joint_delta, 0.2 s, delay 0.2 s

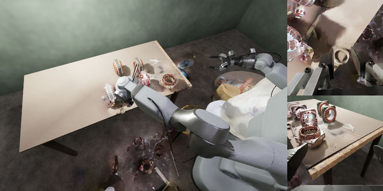R joints -101 63 72 133 40 -30 -26, 418 -324 171, 92 27 -28, 28 -96 0, 100. L joints -36 -74 96 -33 -42 7 62, 752 213 64, 25 -10 -96, -97 -2 -25, 28. Camera 431 508 825, 29 -46 -84, -85 -53 0

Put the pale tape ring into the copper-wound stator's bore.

L487504522481538520469490
